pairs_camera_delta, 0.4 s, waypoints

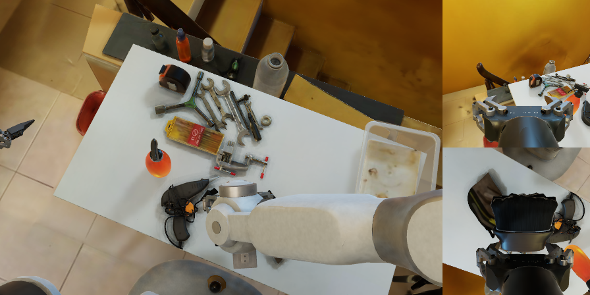R 34 109 984, 0 -1 100, -100 6 0, 95. L -392 -86 874, 55 -45 70, 74 65 -17, 102. Camera 1089, 0 -28 -96

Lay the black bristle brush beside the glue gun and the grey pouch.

R: position x=-20 y=+2 z=+49 rotation rx=+0.1 ry=-5.4 rz=-13.4 grip=-41
